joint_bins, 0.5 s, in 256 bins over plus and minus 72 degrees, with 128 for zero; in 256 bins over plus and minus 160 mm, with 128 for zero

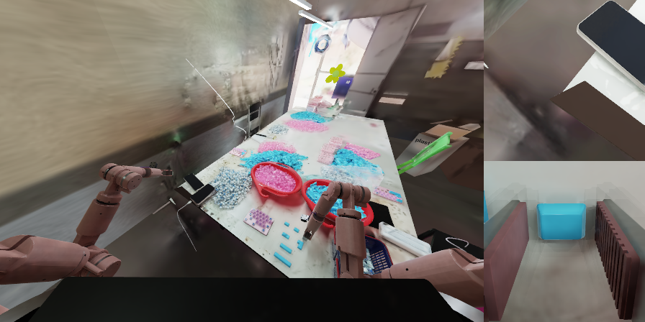R joints -82 111 114 -119 -15 119 -70, 366 -309 20, 0 0 -100, 81 -59 0, 33. L joints -104 -88 96 -120 6 87 -23, 628 446 180, 73 2 -69, 2 -100 0, 81. Torso joints 108. Base. Camera 57 2 704, 80 1 -61, 1 -100 0

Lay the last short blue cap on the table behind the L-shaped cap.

137 127 129 115 126 148 123 119 128 128 128 128 128 128 128 254 128 128 128 128
